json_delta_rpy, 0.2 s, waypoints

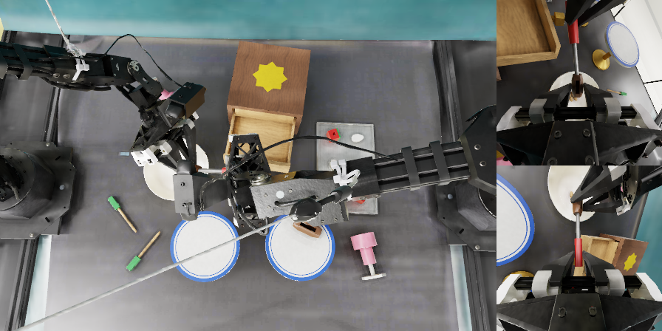R 19 28 113, 41 22 -89, 90 8 43, 14. L 41 129 56, -60 -46 -66, -80 41 44, 23. Camera -173 1 787, 29 1 -96, 3 -100 -1

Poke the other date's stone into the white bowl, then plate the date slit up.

{"right": {"position": {"x": -5.0, "y": -12.0, "z": 8.7}, "rotation": {"roll": 0.1, "pitch": -0.2, "yaw": -0.4}, "grip": 0.00}, "left": {"grip": 0.31}}
